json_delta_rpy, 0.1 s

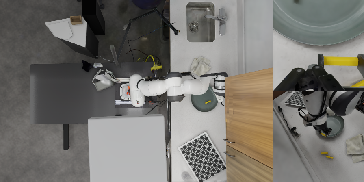R 725 4 91, 1 0 -100, -38 92 0, 52. Camera -26 -46 2010, 1 2 -100, 100 -1 1

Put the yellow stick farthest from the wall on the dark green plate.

{"arm": {"position": {"x": -12.0, "y": -7.9, "z": -12.8}, "rotation": {"roll": 0.0, "pitch": 0.0, "yaw": 4.0}, "grip": 0.13}}
